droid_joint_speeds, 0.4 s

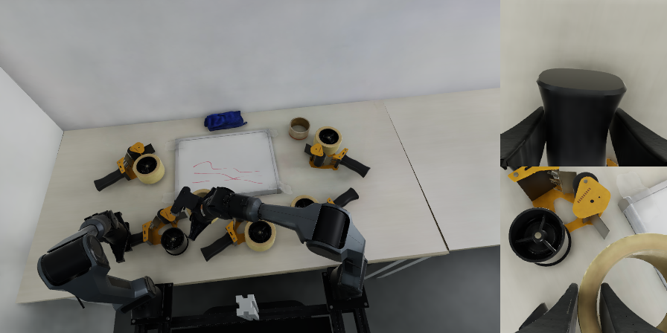R joints 64 108 -83 2 40 -3, 208 133 159, 21 43 -88, 90 -44 0, 16. L joints 24 91 -29 5 31 -86, 185 391 31, -1 0 -100, 98 19 -1, 47. Camera -114 -22 1001, 50 -3 -87, -9 -100 -2

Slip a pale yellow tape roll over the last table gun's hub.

[0.37, 0.53, -0.90, -0.01, 0.37, 0.02, 1.00, 0.00, 0.00, 0.00, 0.00, 0.00, 0.00, 0.97]
